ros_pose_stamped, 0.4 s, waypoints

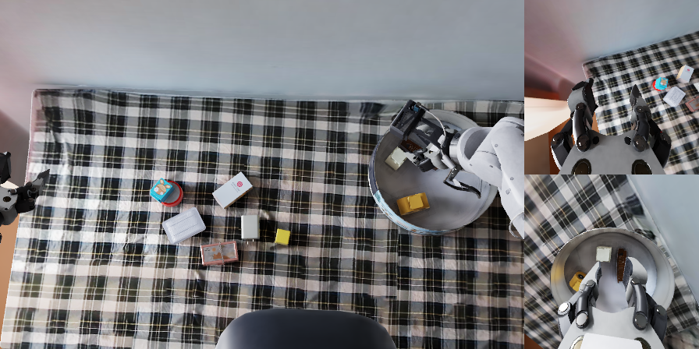R 541 -253 85, 25 40 -88, 85 -53 0, 39. L 409 467 217, 82 -21 -53, -26 -97 -1, 60. Camera 187 30 1256, 23 2 -97, 8 -100 0
right_pose: {position: {x: 0.5413, y: -0.2533, z: 0.0846}, orientation: {x: -0.848, y: -0.471, z: -0.213, w: 0.118}}
right_gripper: {position: 0.0390}
left_pose: {position: {x: 0.4086, y: 0.4665, z: 0.2174}, orientation: {x: 0.868, y: -0.115, z: 0.479, w: 0.060}}
left_gripper: {position: 0.0596}

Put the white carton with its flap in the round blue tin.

right_pose: {position: {x: 0.4945, y: -0.1144, z: 0.1084}, orientation: {x: -0.875, y: -0.432, z: -0.197, w: 0.096}}
right_gripper: {position: 0.0681}
left_pose: {position: {x: 0.4086, y: 0.4667, z: 0.2173}, orientation: {x: 0.868, y: -0.116, z: 0.479, w: 0.060}}
left_gripper: {position: 0.0597}
